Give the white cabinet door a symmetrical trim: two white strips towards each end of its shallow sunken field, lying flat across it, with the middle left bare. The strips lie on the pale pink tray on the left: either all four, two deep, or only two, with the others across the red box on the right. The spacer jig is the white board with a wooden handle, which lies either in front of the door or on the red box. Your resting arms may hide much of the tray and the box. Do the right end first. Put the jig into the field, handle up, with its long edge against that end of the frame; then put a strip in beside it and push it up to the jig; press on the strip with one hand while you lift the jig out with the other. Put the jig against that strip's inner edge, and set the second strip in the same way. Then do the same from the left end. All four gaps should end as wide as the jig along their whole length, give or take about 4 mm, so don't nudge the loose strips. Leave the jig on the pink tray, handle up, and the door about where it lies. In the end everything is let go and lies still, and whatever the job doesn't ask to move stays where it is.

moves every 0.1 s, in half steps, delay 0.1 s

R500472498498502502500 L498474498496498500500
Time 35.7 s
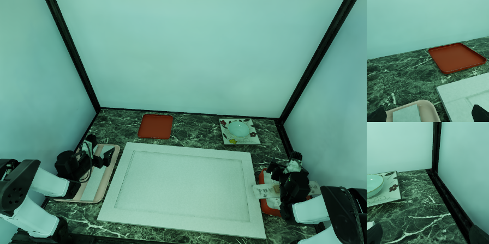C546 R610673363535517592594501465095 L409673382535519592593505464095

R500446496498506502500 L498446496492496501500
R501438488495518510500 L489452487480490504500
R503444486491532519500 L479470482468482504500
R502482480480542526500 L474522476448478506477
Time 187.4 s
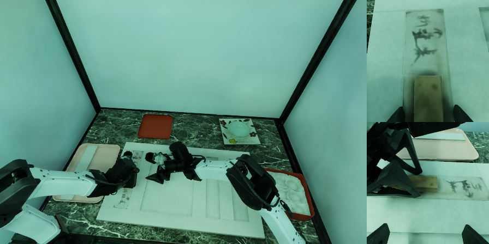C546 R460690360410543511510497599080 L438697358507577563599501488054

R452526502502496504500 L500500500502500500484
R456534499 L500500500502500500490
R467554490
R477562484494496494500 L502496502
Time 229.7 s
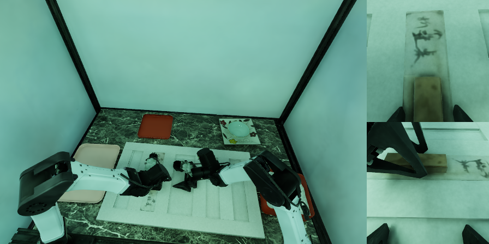C546 R490699355413548508510500600080 L466696356507577564599500489054

R496428524515500515500 L498504498
R494426527515500515500 L496506496
R494428527515500515500 L496506496
R494428525515500515500 L496506496
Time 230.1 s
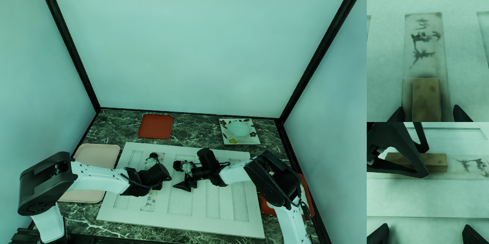C546 R490699355413549508509500600080 L466696356508576564599500488054

R492432525515500515500 L496506496
R490442521513500513500 L496504496
R477466518511498511500 L498504496
R465488515507496510500
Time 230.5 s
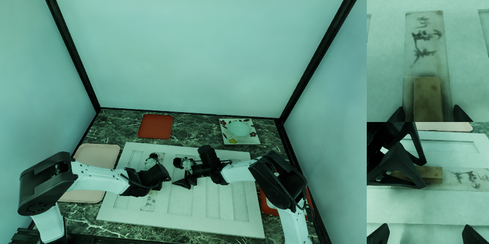C546 R489693356412546510510497599080 L466697356507577564599501488054

R453502512505494508500 L500500498500498498484
R448516508502494506500 L500500500500498498484
R458534497498494502500 L502500500500498498490
R469552484494494498500
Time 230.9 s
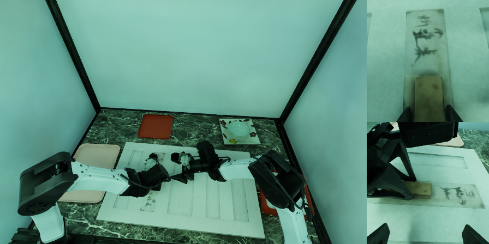C546 R485688360410541512509492599080 L466697356507577564599501488039

R481552483492496497500
R483544489494498496500
R485542491494498496500
R487544491492498497500
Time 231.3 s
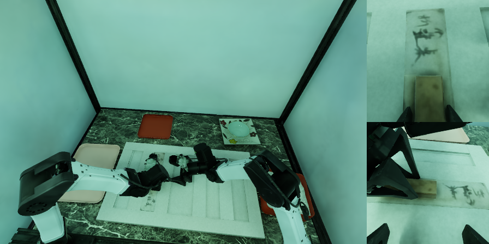C546 R484692359410542510508493599080 L466697355507577564599501488039

R487544491492498497500
R487546491492498497500
R487546491492498497500
R487544491492498497500
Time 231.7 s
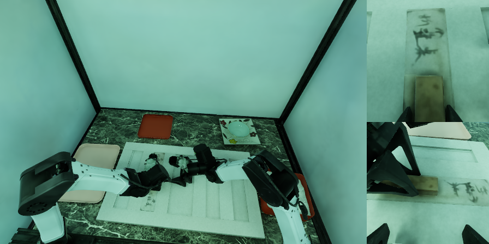C546 R484694358410543510508494600080 L466697355507577564599500489039

R487542491494498496500
R487536491494498498500
R487534491494498498500
R485532491494498498500
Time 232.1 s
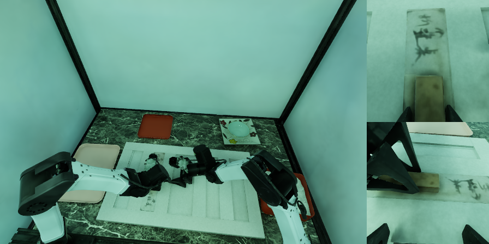C546 R484695358411544509508495600080 L466697355507577564599500489039

R487532491494498498500
R485532491494498498500
R485532491494498498500
R487528491
R491516493
R498512494
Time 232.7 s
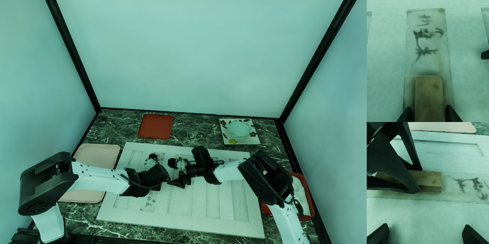C546 R483698358411544508507496600080 L466697355507577564599500489039

R502512496
R502512496
R502512496
R502512496
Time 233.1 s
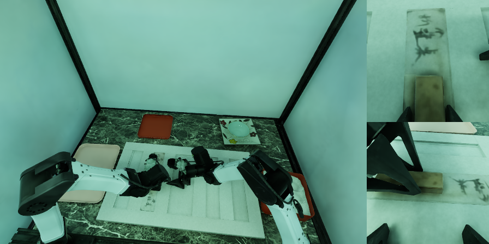C546 R482698358410544508507497600080 L466697355507577564599500489039

R504510496
R504512496
R504510496
R504510496
R504510496
R504510498
R504510498
R504512496 L500500500500502500488
R504514496 L498500500500502500488
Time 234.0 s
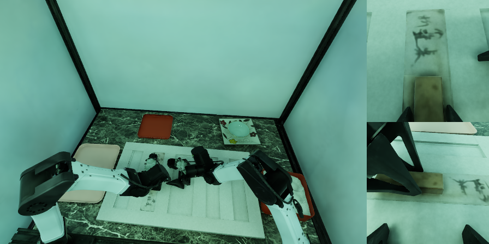C546 R482698358410543508507497600080 L466697356507577564599500489037

R504514496 L500500498500500500484
R504514496 L500500498500500500489
R504514496 L500500498500500500490
R504514496 L498500500500500500490
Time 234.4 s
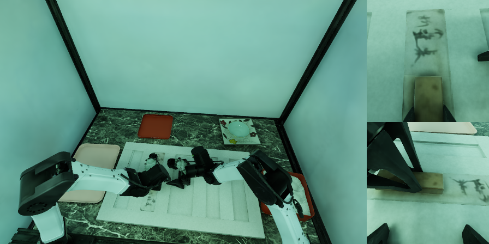C546 R482698358410543508507497600080 L466697356507577564599500489029

R504514496
R504512498 L502494502500500498490
R506512498 L506488502502500496490
R504512498 L508478503504500494490
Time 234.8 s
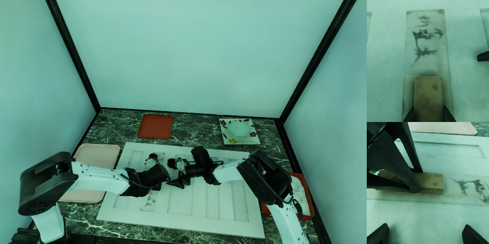C546 R482698358410543508507496600080 L466697356507577564599500489029

R504512498 L508472505503500492490
R504512496 L510462505505500490490
R504510496 L513454507507500487490
R504512496 L515446507509500485490
R504510496 L515438509509500483490
R504512496 L515442509509500483490
R504510496 L513450507507500487490
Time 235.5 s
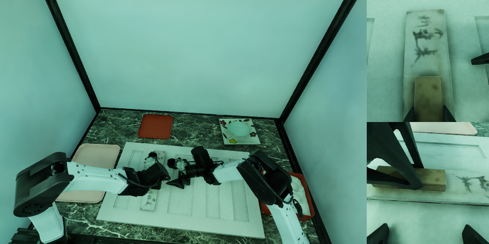C546 R482698358410543508507496600080 L466694356509575565599498489029

R502490500500500500500 L510458505505500490490
R500470502504500502500 L508462503503500492490
R498450504508500505500 L508460505503500492490
R496432506511500507500 L508458503503500492490
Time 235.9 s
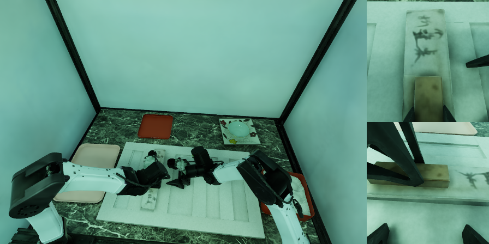C546 R482698358410543508507496600080 L467692356510575566599496489029

R497416508513500509500 L510456505503500492490
R495402508515500513500 L508458503503500492490
R495390512519500515500 L508458503503500492490
R491378515521500518500 L506458504503500492490
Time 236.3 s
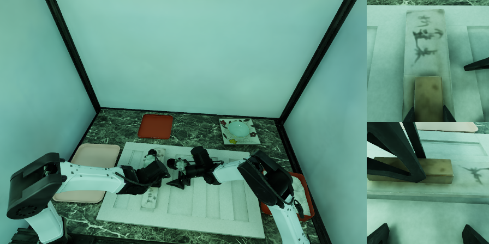C546 R482698357411545508507497600080 L467690356511574566599496489029

R489366519526500522500 L506458504504500494490
R488358521528498526500 L508456503504500494490
R486354521528498528500 L508458503504500494490
R486354521528498528500 L506458502504500494490
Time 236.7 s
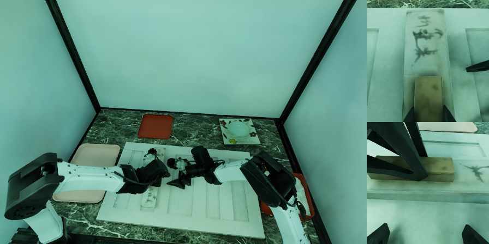C546 R483695357412546509508497600080 L467688356511574566599496489029

R490354521526498526500 L504458502504500494490
R493352519526498524500 L504458504503500492490
R515342515524498522500 L504456504503500492490
R515350517524498522500 L506460504503500492490
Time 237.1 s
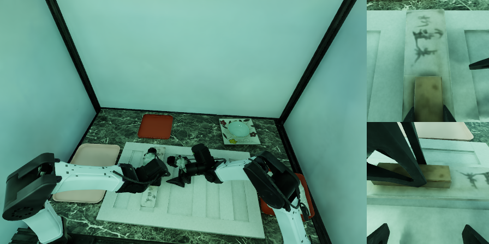C546 R483691357411545509508496600080 L467687356510574566599496489029

R535344515522498520500 L508460503504500494490
R525362518522498520500 L508464503504500494490
R553380514517498519500 L488462505504500494490
R571390511515498519500 L466460507502500494490
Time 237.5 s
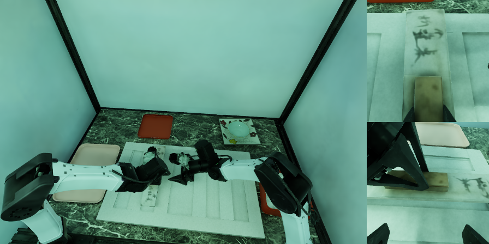C546 R486684356411545510509494599080 L467685356511574566599496489029

R589396505513496517500 L450458508
R569392509517496519500 L448468506
R565388509520494521500 L432488503500500504490
R568394503520492521500 L422504502498502506490
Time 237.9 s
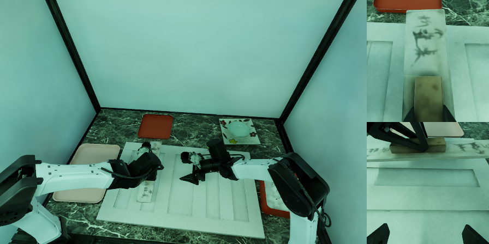C546 R499683356413548511512497599080 L462680358513573567599492490029

R582402498515492519500 L404510503496502506490
R566404501517492519500 L426498506
R568404503517492517500 L435490509502504500490
R570408497517492517500 L436492509502506498490
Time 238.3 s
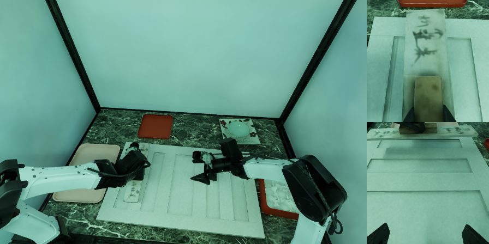C546 R510681355413548511512500599080 L449682359508575566600496492029

R584412492515492515500 L418502508
R568414497517492517500 L432500507502504500490
R570414499517492517500 L438498507502506500490
R570420493517490515500 L442498508504508500490
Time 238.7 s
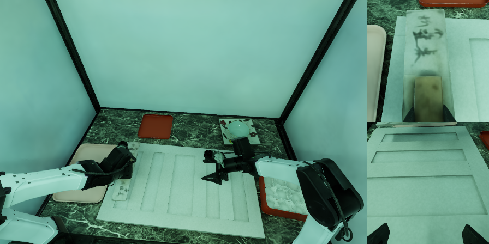C546 R522680355414550511513502599080 L436682360506576565600497494029

R583424488515490513500 L425502510502506500490
R568422493517492515500 L436500509
R568424493517492515500 L442498508502508500490
R567424491517492515500 L442500508502510500490
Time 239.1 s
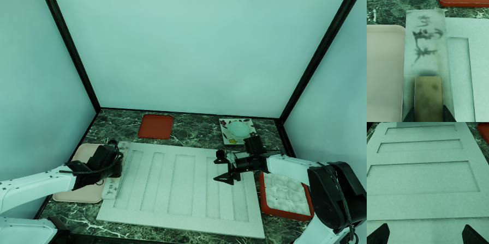C546 R534679353415552509513505599080 L425683362504576565600499496029

R578424492517492515500 L425504510502508500490
R564418503521494514500 L440502507504508500490
R553412508525494516500 L446502506504512500490
R543414507525492516500 L446502508504514500490
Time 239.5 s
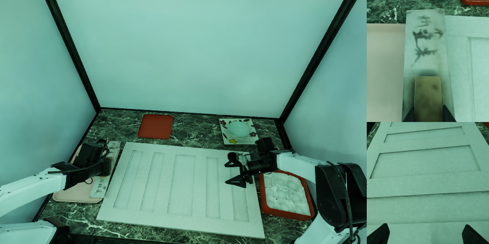C546 R546680350416554506513509599080 L412684363502577563600500497029

R547416508523494516500 L431504511504510500490
R541418515523498516500 L447500510506510500490
R523424516523498516500 L455510510506514500490
R505432516523498516500 L459518509506514500490
